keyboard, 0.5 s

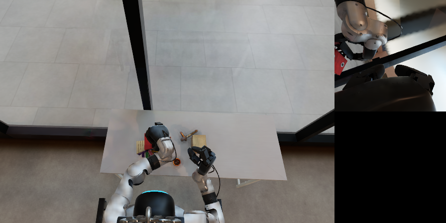R 116 821 242, -72 -29 62, 38 -92 1, 19, tips -20 75 128, -20 99 122, -51 43 53. L -42 926 322, -27 96 0, -4 -1 100, 83, tips 23 28 128, 23 121 127, 47 33 51. Camera 1110, 1 89 45, 100 -2 0

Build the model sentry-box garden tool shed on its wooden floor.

R> z6 L> f1 w1 x43
